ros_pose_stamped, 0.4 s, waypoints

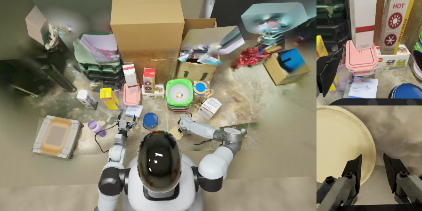R 350 -195 22, 1 0 -100, 20 -98 0, 29. L 414 215 405, 95 -14 -29, -15 -99 -1, 92. Camera 10 -2 1609, 35 1 -94, -3 -100 -2
right_pose: {position: {x: 0.3496, y: -0.1953, z: 0.0224}, orientation: {x: 0.995, y: 0.100, z: 0.002, w: 0.001}}
right_gripper: {position: 0.0293}
left_pose: {position: {x: 0.4143, y: 0.2153, z: 0.4048}, orientation: {x: 0.799, y: -0.062, z: 0.596, w: 0.041}}
left_gripper: {position: 0.0922}

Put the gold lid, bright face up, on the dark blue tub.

right_pose: {position: {x: 0.3482, y: -0.1974, z: 0.0172}, orientation: {x: 0.995, y: 0.101, z: 0.001, w: 0.000}}
right_gripper: {position: 0.0000}
